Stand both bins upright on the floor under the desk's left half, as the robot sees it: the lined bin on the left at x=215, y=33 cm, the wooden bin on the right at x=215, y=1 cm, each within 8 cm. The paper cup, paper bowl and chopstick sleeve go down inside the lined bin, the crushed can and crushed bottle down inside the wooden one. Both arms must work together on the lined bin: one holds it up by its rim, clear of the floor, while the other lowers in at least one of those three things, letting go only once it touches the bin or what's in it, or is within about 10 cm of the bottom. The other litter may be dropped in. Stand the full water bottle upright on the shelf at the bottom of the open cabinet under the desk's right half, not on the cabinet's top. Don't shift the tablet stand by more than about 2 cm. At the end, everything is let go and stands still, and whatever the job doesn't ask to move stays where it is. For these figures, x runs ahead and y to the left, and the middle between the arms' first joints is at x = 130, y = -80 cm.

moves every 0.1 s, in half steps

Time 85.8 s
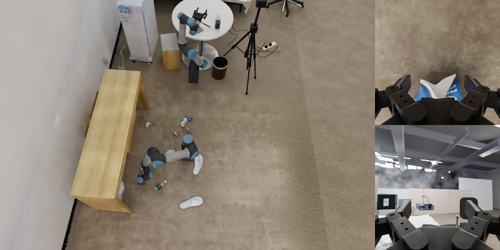C563 R535977846535470588593498462085 L366999477502590543400500505084

L500500500500502500460
L500498500500502500460
L498496499498500499460
L498494499498500499460
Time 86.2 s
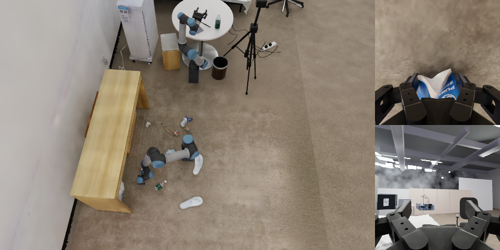C563 R535977846535470588593498462085 L366999477503590543400500506059

L498492499500500500460
L498488499500500500460
L498486499
L497440498
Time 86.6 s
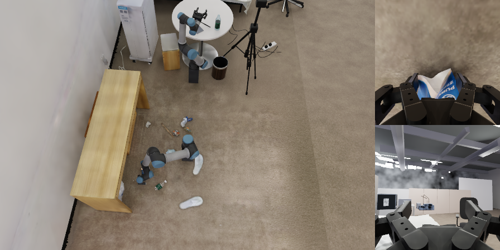C563 R535977846535470588593498462085 L366999477503590543400501505058

L497394498
L495358496
L495360496
L497408498
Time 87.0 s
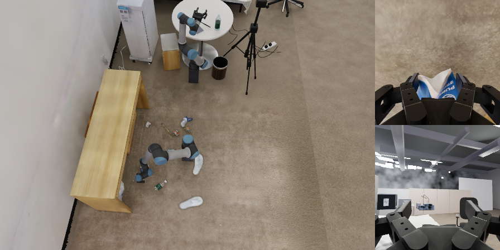C563 R535977846535470588593498462085 L366999477503590543400501505058

L497456498
L498490499
L498492499
L498492499
L498492499
L498494499
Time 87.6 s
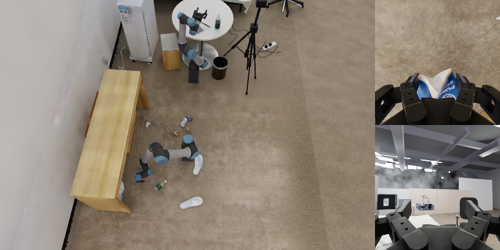C563 R535977846535470588593498462085 L366999477503590543400501505057

L498496499
L498496499
hold
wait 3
L483488490497504508490
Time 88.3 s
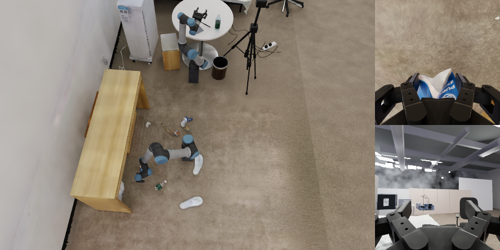C563 R535977846535470588593498462085 L366999477503591542400501506057

L439452465487512528490
L379396431473524557490
L331332403458534581490
L311274386444542593490
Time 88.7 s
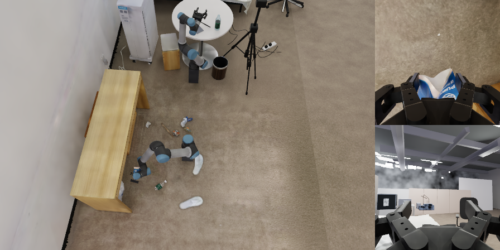C563 R535977846535470588593498462085 L343999465474593527409468525056

L377338424461526560490
L388310426455526561490
L396274426447524565490
L410302437454522556490
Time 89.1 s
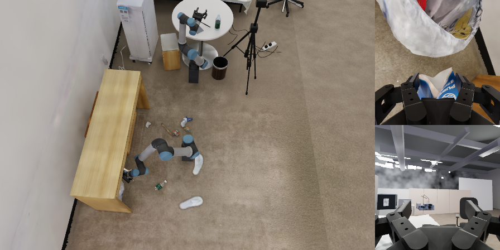C563 R535977846535470588593498462085 L321999451440580507435446553056

L438318452458516546490
L455334460462512542490
L460332460461512543490
L484422481481504519490
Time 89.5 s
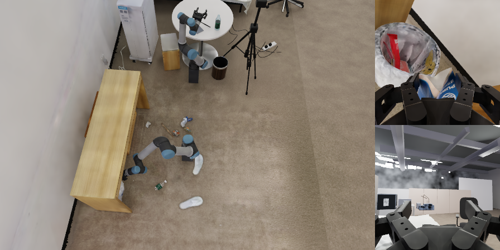C563 R535977846535470588593498462085 L313999445422563496453446570056

L498480493496500505490
L501496496
L501498496
hold
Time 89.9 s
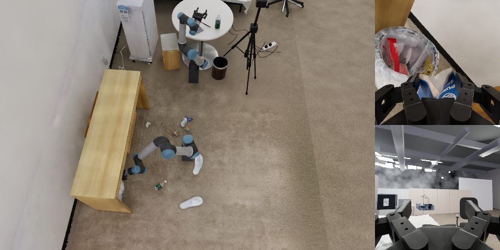C563 R535977846535470588593498462085 L313999444422562496454446570056

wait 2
L479504487488500503490
L431516459463502510490
L377536427431500519490
L352556414411494524490
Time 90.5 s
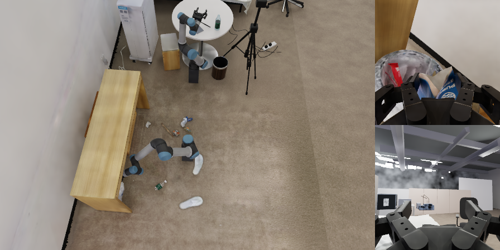C563 R535977846535470588593498462085 L299999435417551479457464583056

L366564426406488523490
L403564449420484518490
L447554474447486511490
L482536491478492503490
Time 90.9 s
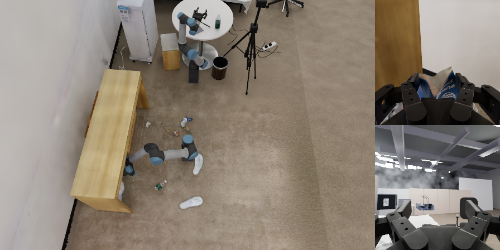C563 R535977846535470588593498462085 L283999426415526454452498588056

L496524502
L499518504
L499514504
L498514503
